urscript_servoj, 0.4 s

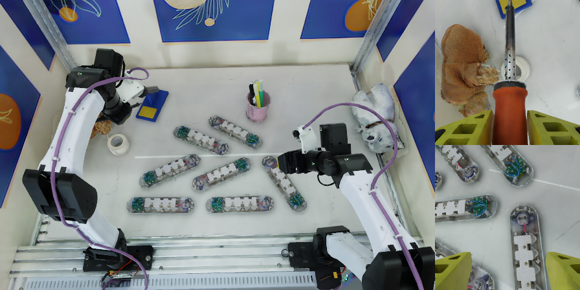R joints 5 57 41 -39 -24 -4, 253 -213 145, 48 46 -75, 38 -87 -30, 59. L joints -7 95 101 -76 -12 34, 366 296 243, 35 17 -92, -55 -76 -35, 25. Camera -164 -6 956, 50 1 -86, -2 -100 -2
servoj([0.0957, 0.9964, 0.7203, -0.6795, -0.4259, -0.0717]) # right
rq_move(93) # right
servoj([-0.1241, 1.6530, 1.7645, -1.3219, -0.2091, 0.5949]) # left
rq_move(186) # left

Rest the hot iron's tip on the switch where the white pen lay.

rq_move(90) # right
servoj([-0.0960, 1.7409, 1.8616, -1.2868, -0.2301, 0.6144]) # left
rq_move(255) # left
